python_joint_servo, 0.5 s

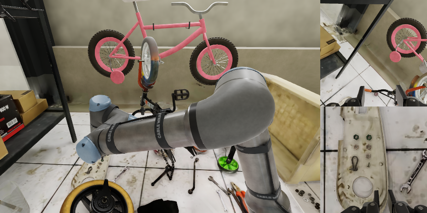R joints -32 -113 -92 -51 87 69, 490 166 150, 17 17 -97, -20 -96 -20, 16. L joints -69 -66 -75 -74 75 -29, 444 283 736, 84 4 -55, 38 -76 52, 48. Camera -127 -11 705, 88 -15 -45, -17 -99 0
right.servo_j([-0.567, -1.973, -1.606, -0.897, 1.522, 1.207])
right.gripper.move(0.016)
left.servo_j([-1.207, -1.150, -1.302, -1.295, 1.305, -0.501])
left.gripper.move(0.048)

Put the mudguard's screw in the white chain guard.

right.servo_j([-0.558, -1.908, -1.628, -0.939, 1.520, 1.213])
